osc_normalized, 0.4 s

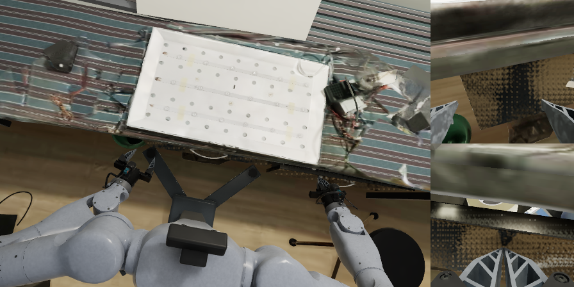R 300 -477 -59, 73 14 -67, 19 -98 0, 0. L 249 236 -31, 80 -19 -57, -23 -97 0, 78. Camera 147 26 1015, 19 -5 -98, 18 -98 8

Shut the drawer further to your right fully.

[0.159, 0.006, -0.001, -0.002, 0.000, 0.004, 1.00, 0.000, 0.000, 0.000, 0.000, 0.000, 0.000, -1.00]
